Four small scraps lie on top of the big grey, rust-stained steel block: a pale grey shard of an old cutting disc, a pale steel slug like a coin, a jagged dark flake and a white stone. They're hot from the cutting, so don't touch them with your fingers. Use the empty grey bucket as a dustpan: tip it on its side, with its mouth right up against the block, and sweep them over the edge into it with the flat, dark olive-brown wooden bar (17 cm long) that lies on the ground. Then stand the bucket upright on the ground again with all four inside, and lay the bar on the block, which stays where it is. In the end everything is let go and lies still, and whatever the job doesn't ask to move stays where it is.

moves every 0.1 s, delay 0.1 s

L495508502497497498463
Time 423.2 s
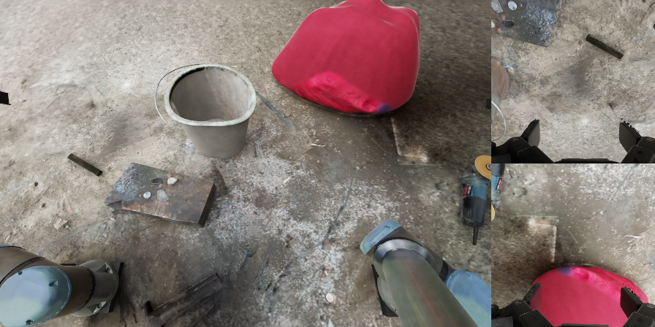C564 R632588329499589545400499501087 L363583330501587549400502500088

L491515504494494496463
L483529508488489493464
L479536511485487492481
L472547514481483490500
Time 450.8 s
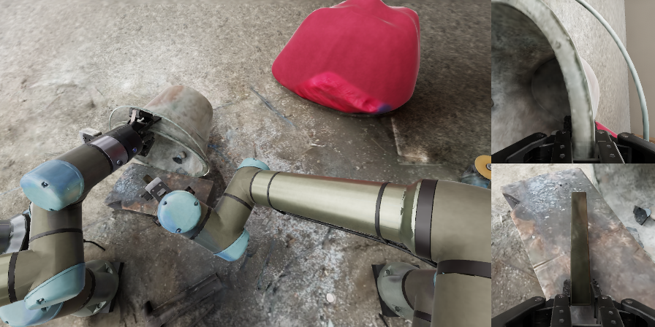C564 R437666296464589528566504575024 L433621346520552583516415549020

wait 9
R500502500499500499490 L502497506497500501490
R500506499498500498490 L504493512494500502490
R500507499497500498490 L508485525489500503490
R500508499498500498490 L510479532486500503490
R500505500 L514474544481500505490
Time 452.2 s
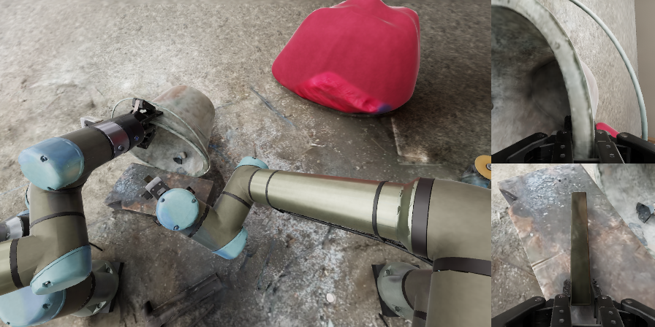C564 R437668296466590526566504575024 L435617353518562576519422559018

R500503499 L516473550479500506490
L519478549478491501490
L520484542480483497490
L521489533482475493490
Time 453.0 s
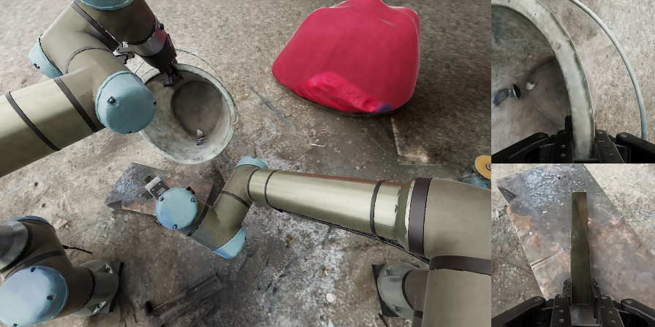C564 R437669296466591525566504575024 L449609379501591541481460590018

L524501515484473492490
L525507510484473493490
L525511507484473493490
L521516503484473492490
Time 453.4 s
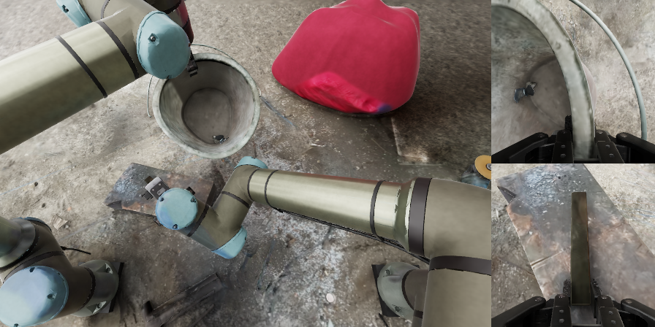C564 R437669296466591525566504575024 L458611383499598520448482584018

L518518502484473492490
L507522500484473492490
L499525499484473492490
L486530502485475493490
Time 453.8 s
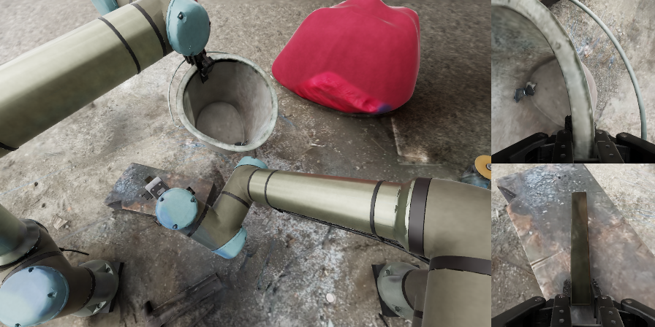C564 R437669296466591525566504575024 L462620383505600500422504562018

L480533505487478494490
L473531512492487497490
L472526515497495498490
L472521516
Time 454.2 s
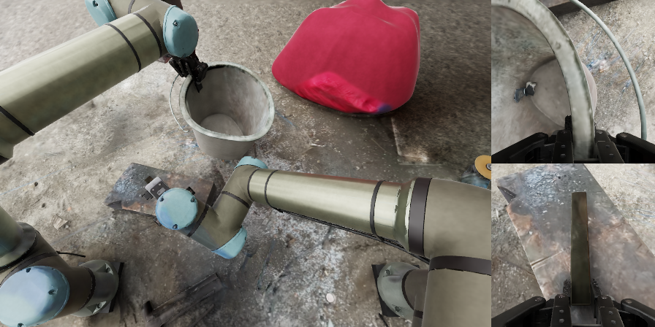C564 R437669296466591525566504575024 L453631386511599490412514545018

L474520514
L477518512
L480516511
L481515510
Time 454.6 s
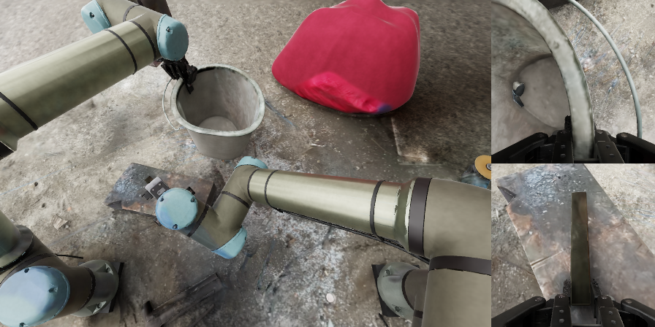C564 R437669296466591525566504575024 L444638391512599490412515545018

L480515510
L482515508
L485513507
L492508504
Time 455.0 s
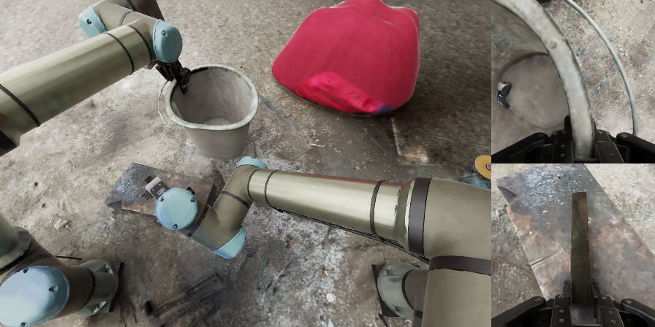C564 R437669296466591525566504575024 L438642395512599491412515545019

L496505501
L499504499
L499503499
L499503499
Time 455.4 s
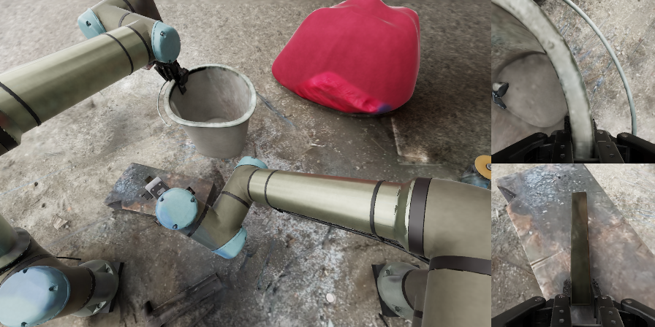C564 R437669296466591525566504575024 L437642395512599491412515545019

L499503499
L499503499
L499503499
L499503499
L499503499
L499503499
L499503499
L499503499
R500500500500500500524 L499503499499500501521
R500500500500500500524 L499503499499500501521
R500500500500500500524 L499503499499500501521
R500500500500500500518 L500501500500500500513
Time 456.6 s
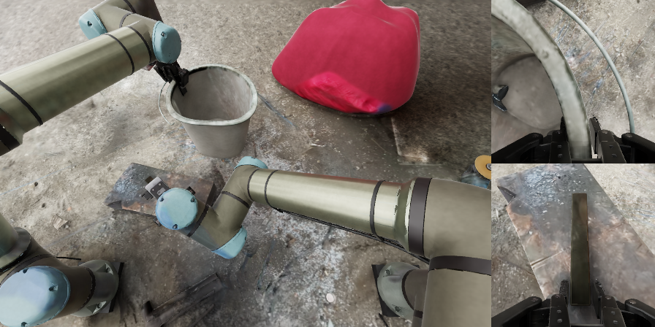C564 R437669296466591525566504575042 L437643395511599490412514545039

R500500500500500500506
hold
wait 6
R501491499 L499490501
R503482498 L499481501
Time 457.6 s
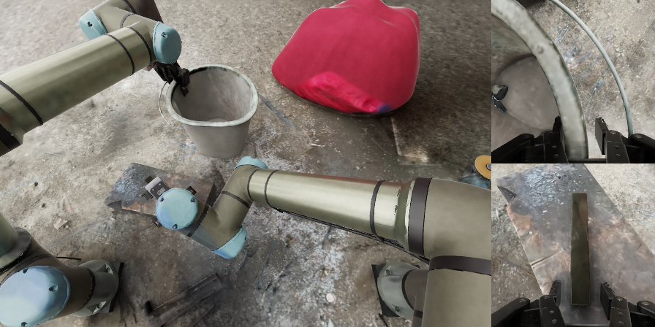C564 R437669295466591525566504575048 L437643395511599490412514545040

R508467495 L498465503
R513458494 L497456503
R529456489 L499447497
R542460486 L502446488
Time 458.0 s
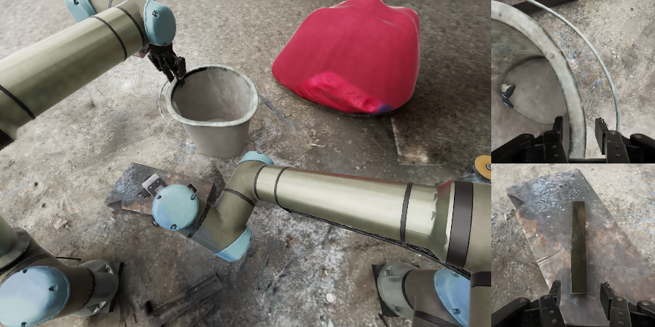C564 R442656293467591525566504575048 L436629395511599490412515545040

R549464486 L506448479
R547467487 L508452474
R538473489 L507461476
R531479491 L506468480
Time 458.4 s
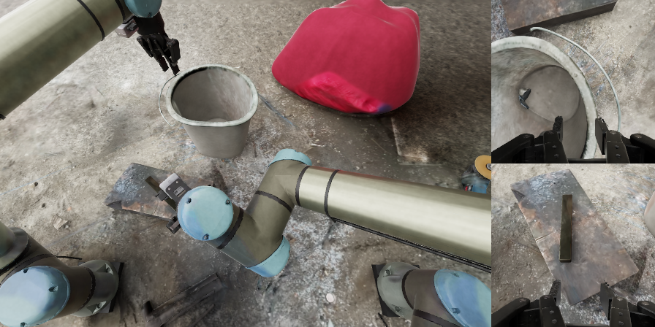C564 R459644288466591525566504575048 L438612387511599490412514545040

R516488496 L503482489
R507494499 L502491495
L501498500
hold
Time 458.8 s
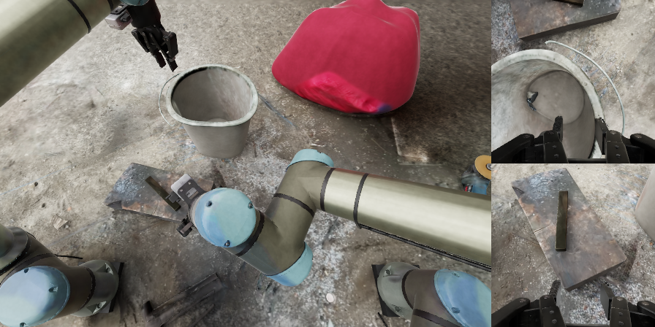C564 R463642286466591525566504575048 L439608385511599490412514545040

hold
hold
hold
hold
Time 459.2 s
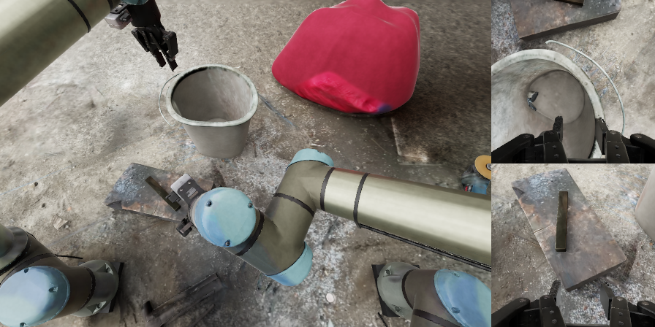C564 R463641287466591525566504575048 L439607384511599490412514545040

hold
hold
hold
hold
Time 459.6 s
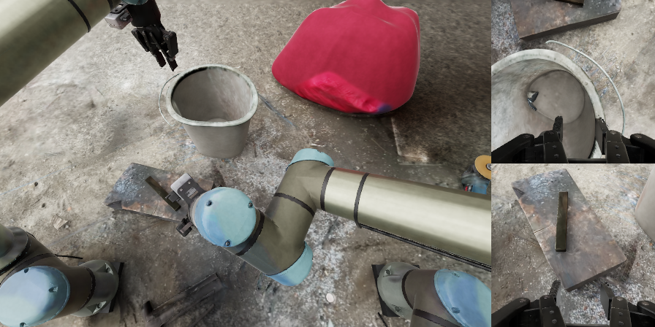C564 R463641287466591525566504575048 L439607384511599490412514545040

hold
hold
hold
hold
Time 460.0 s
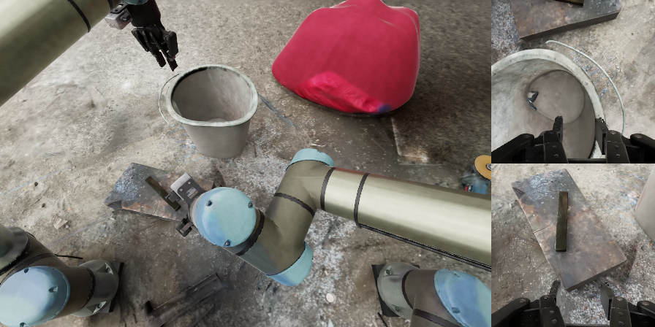C564 R463641287466591525566504575048 L439607384511599490412514545040

done
